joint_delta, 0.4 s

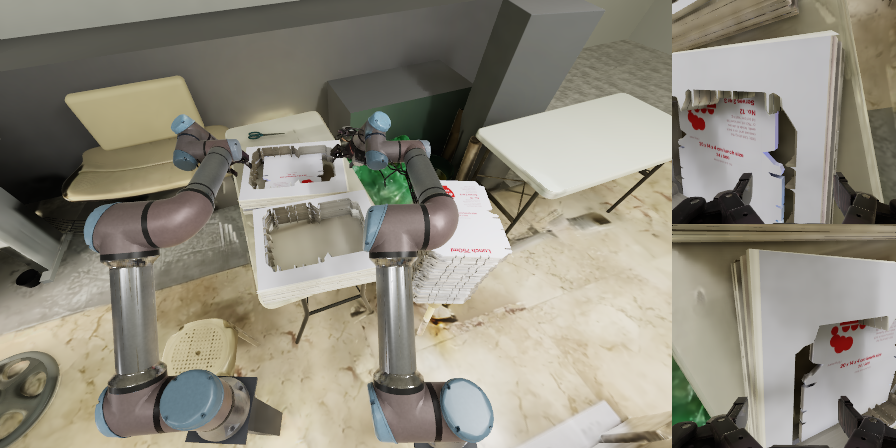R joints 92 -31 41 -119 -63 5, 911 -11 136, 28 46 -84, -12 89 45, 84. L joints 96 -37 49 -113 -116 -6, 861 415 135, 23 -42 -88, -12 88 -45, 77. Camera -74 -39 958, 62 4 -79, 3 -100 -2

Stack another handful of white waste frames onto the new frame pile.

R500500500500500500501 L505515479509497506499
